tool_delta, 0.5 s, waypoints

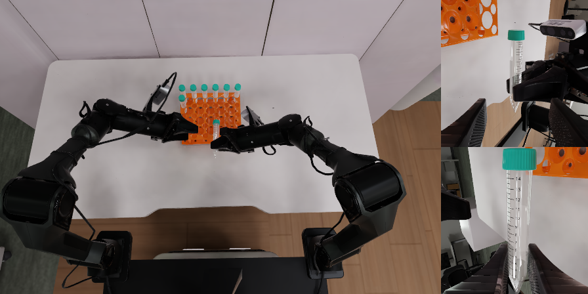R -5 769 250, -85 53 -2, 53 85 -4, 16. L -82 725 274, 85 53 0, 53 -85 3, 52. Camera 921, 1 95 30, 100 -1 0

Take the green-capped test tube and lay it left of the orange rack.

R502491500501500497485 L503505502498500501499
